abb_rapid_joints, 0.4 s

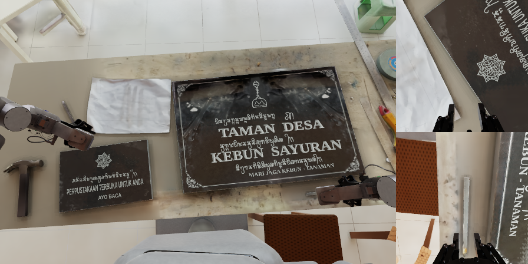R joints 68 119 -102 -125 -8 4 58, 151 -455 50, -1 0 -100, 100 3 -1, 23. L joints -75 75 90 -92 -7 -16 -72, 372 349 76, -5 -27 -96, -88 46 -9, 37. Camera 156 -17 855, 26 0 -96, -6 -100 -2
T_ROB_R: MoveAbsJ [68.3,118.5,-102.3,-125.1,-7.8,3.9,58.5], vmax, fine, tool0;
T_ROB_R: g_MoveTo 22.7;
T_ROB_L: MoveAbsJ [-74.5,75.2,90.2,-91.7,-6.7,-15.9,-72.5], vmax, fine, tool0;
T_ROB_L: g_MoveTo 36.8;

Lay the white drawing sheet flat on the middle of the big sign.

T_ROB_R: MoveAbsJ [65.5,121.2,-95.9,-127.0,-4.9,2.8,60.6], vmax, fine, tool0;
T_ROB_R: g_MoveTo 23.4;
T_ROB_L: MoveAbsJ [-74.1,69.1,89.5,-91.2,-13.8,-0.2,-71.0], vmax, fine, tool0;
T_ROB_L: g_MoveTo 35.8;
